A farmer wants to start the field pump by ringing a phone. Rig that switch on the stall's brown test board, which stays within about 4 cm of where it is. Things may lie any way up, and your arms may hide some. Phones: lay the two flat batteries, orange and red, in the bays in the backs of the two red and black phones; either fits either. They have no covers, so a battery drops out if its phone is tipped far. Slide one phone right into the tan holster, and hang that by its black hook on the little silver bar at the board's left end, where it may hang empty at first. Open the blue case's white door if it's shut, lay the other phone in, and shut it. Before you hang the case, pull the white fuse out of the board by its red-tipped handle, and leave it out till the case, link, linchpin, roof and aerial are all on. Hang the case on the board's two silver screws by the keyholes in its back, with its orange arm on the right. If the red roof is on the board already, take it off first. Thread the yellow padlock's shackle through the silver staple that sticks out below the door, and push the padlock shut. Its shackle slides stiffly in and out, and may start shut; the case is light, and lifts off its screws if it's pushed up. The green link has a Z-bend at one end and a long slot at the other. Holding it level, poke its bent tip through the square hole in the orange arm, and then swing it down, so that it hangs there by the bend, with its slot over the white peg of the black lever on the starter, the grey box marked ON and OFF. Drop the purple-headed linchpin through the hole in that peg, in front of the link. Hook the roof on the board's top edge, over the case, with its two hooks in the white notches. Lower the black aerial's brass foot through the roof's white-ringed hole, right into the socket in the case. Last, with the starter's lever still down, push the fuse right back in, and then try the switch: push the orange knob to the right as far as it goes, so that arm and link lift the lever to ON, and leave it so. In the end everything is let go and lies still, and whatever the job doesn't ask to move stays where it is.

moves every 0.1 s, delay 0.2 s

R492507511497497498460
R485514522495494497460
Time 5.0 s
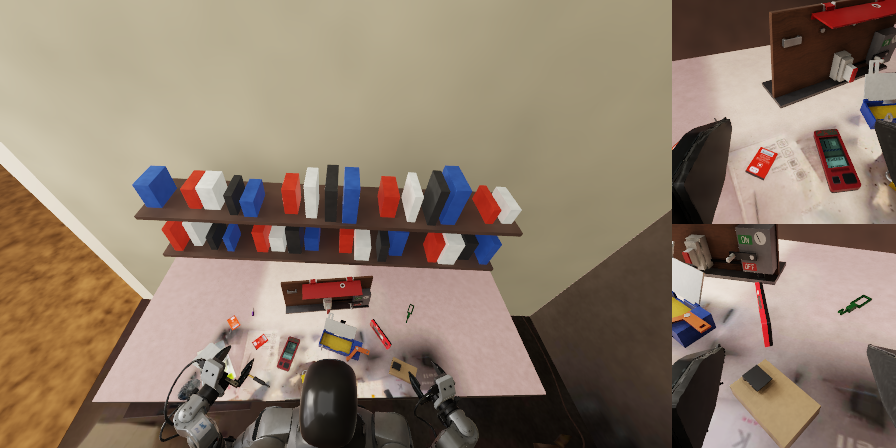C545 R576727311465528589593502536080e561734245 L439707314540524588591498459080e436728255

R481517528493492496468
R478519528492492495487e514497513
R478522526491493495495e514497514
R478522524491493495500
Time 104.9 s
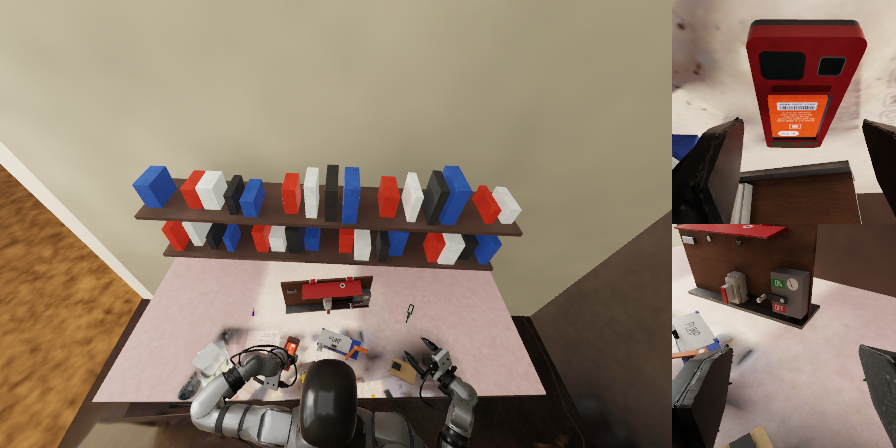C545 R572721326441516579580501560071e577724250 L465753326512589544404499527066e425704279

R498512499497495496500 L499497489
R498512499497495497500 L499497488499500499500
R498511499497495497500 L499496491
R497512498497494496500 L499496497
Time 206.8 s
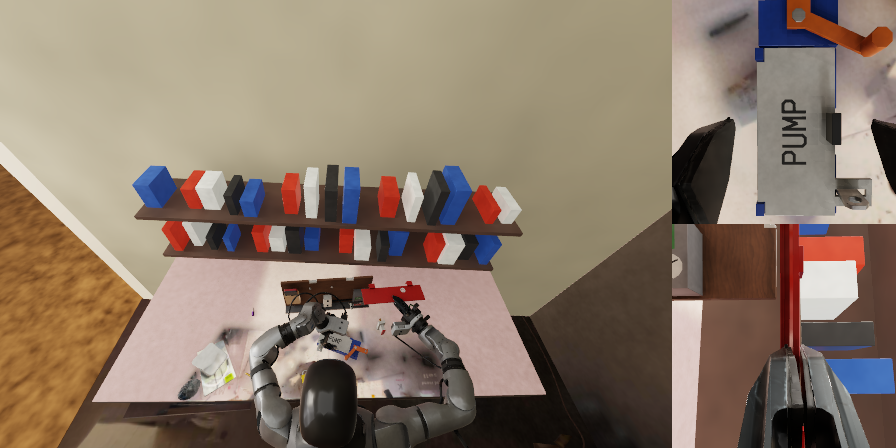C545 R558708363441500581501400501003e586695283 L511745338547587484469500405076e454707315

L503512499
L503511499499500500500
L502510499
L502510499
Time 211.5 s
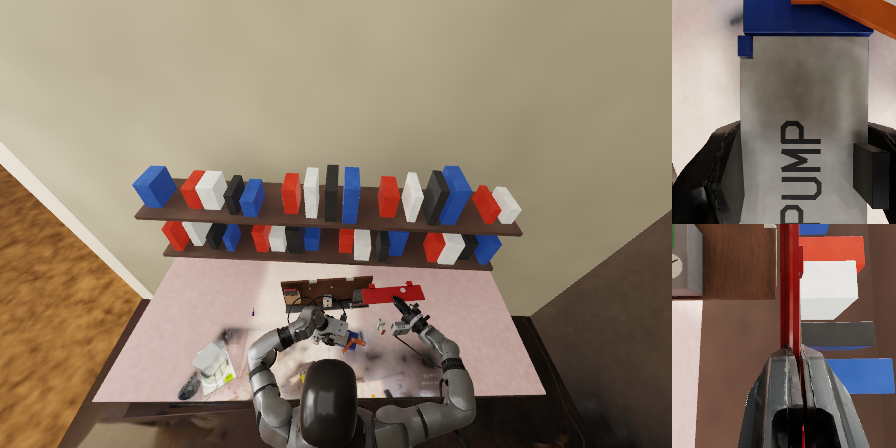C545 R558708363441500581501400501003e586695283 L510746342550587501473517405058e451708314

L499485513516499496490
L498485512516498497490
L497485513516497497490
L498484513517497498490
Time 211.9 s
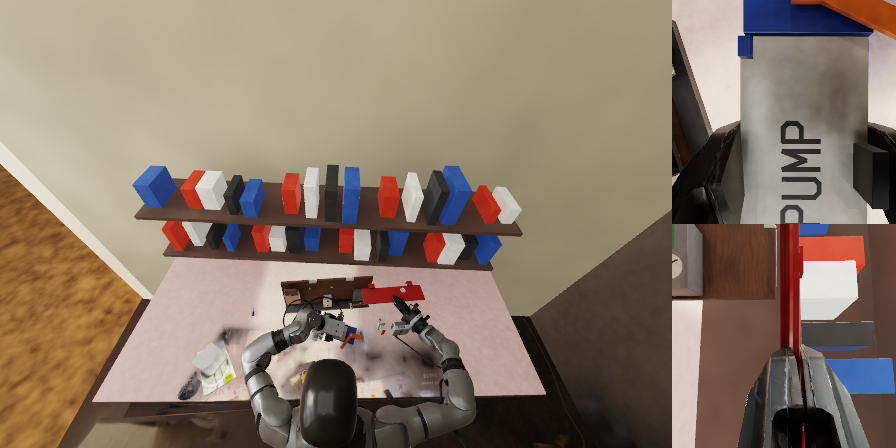C545 R558708363441500581501400501003e586695283 L508742346553583517476534409058e448708312

L498485512516497498490
L498484512517496498490
L498483513518495498490
L498484512516496498490
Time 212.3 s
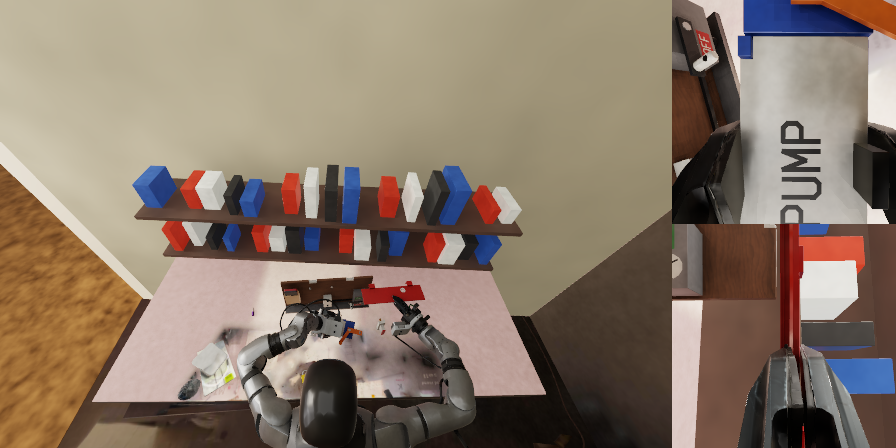C545 R558708363441500581501400501003e586695283 L507739349553579531479547414058e445708310

L498483512518495498490
L498482513520494498490
L500484510516496499490
L500486511517495499490
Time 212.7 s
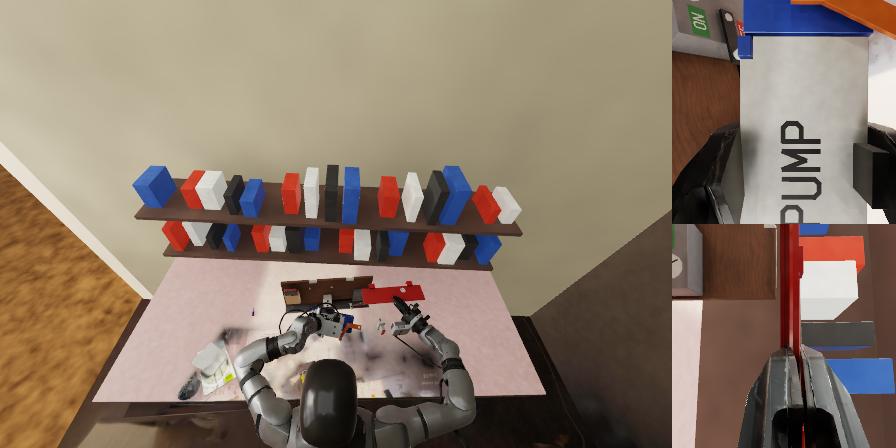C545 R558708363441500581501400501003e586695283 L506735353552569550485565425058e444709309

L500486512519494499490
L500484514524493498490
L501484514524494499490
L500484514525494499490
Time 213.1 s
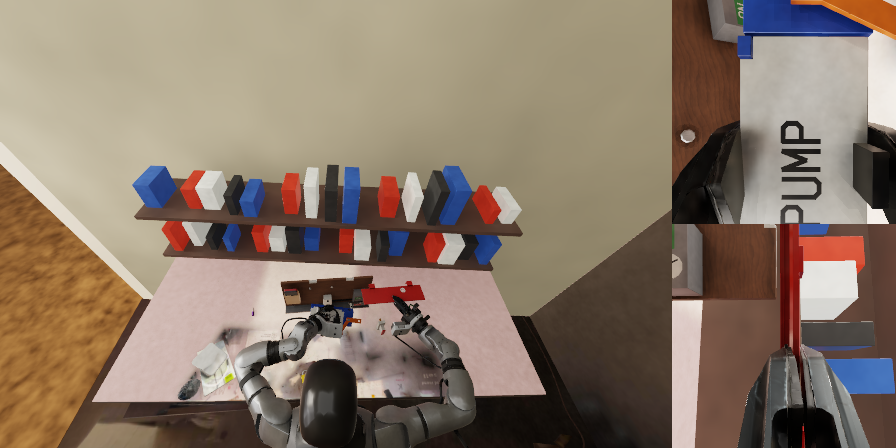C545 R558708363441500581501400501003e586695283 L506731357548557566491579439058e444711308

L499483514525495498490
L497484513525496498490
L496481513525497498490
L495480512526498498490
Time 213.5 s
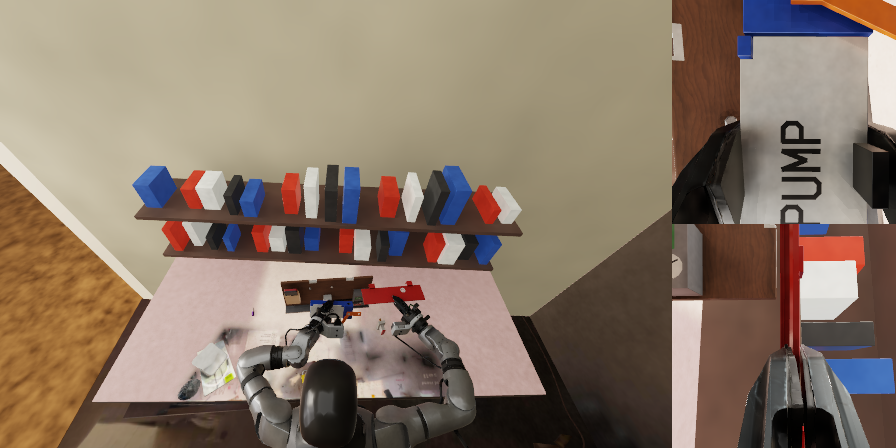C545 R558708363441500581501400501003e586695283 L505729361544540580495590457058e445714308

L494479510526499498490
L496483506518500498490
L496485505514500499490
L497487505512500499490
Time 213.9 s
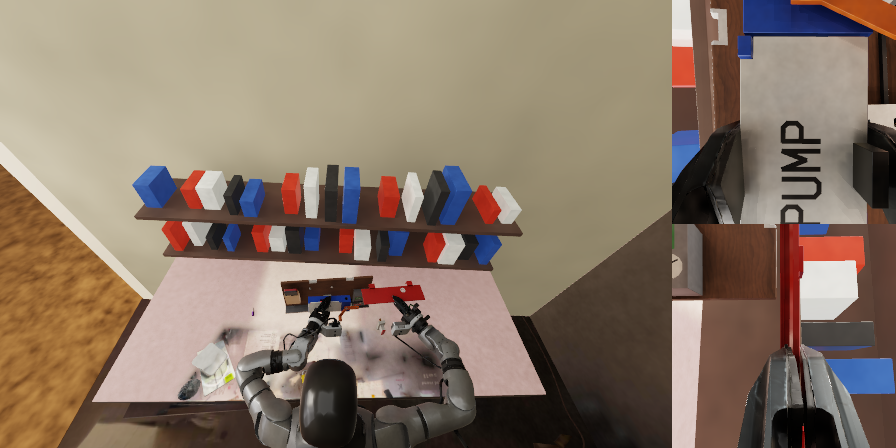C545 R558708363441500581501400501003e586695283 L503725365543518589498598481058e444717306

L496487506512500499490
L496488505511500499490
L497489504509500499490
L498489504507500499490
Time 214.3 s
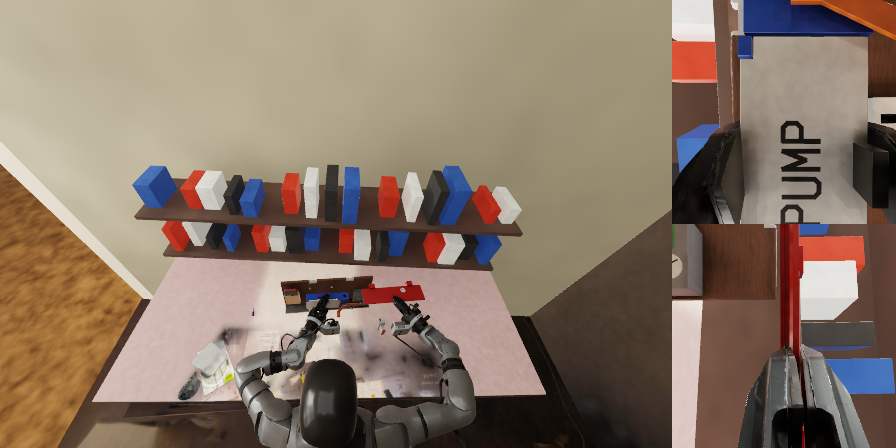C545 R558708363441500581501400501003e586695283 L501723367542508590499600492058e443718305

L499490505506500498490
L499491505505500498490
L499491505504500498490
L501492504503501498490
